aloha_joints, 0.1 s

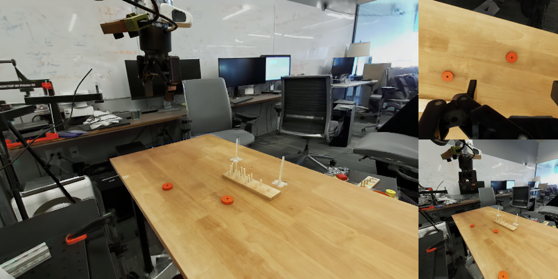R joints 12 -19 9 -143 10 123 -1, 389 176 317, -5 9 -99, -28 96 10, 84. Camera 212 -358 371, 49 82 -30, 84 -53 -6
[0.213, -0.338, 0.154, -2.492, 0.179, 2.146, -0.024, 0.99]

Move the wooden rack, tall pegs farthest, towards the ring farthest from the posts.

[0.212, -0.299, 0.146, -2.472, 0.169, 2.161, -0.076, 1.00]
